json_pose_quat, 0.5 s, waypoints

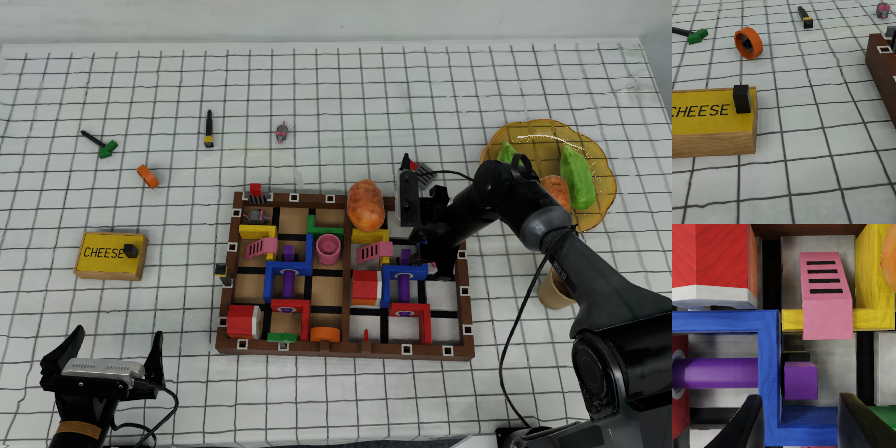R 302 -154 106, 2 35 -94, 100 -7 0, 30. L 172 281 132, 93 -8 -37, -11 -99 -5, 102. Camera 0 -2 866, 42 -3 -91, -4 -100 2
{"right": {"position": [0.302, -0.154, 0.106], "rotation": [0.120, -0.719, -0.672, -0.128], "gripper": 0.030}, "left": {"position": [0.172, 0.281, 0.132], "rotation": [0.009, 0.825, -0.059, 0.562], "gripper": 0.102}}

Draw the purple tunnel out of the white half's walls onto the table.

{"right": {"position": [0.304, -0.137, 0.077], "rotation": [0.111, -0.722, -0.673, -0.115], "gripper": 0.029}}
